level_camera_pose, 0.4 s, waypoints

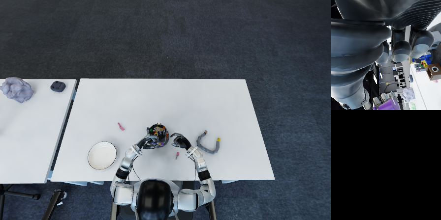R 56 898 290, -77 -63 -9, -17 7 98, 36, tips -39 70 131, -37 120 130, -32 75 77, -47 78 73, -57 81 60. L -22 881 270, 94 -13 -31, 26 -31 91, 13, tips 15 82 129, 12 108 127, 14 81 76, 29 84 75, 42 84 66. Camera 1121, 2 88 48, 100 -2 0
R514724322423437491483507598036t500500500i500500500m500500500r500500500l500500500 L494720318594487469526469591013t500500500i500500500m500500500r500500500l500500500

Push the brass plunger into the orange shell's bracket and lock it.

R505726320428432488470515594039t500501500 L495721317594486468527469591000
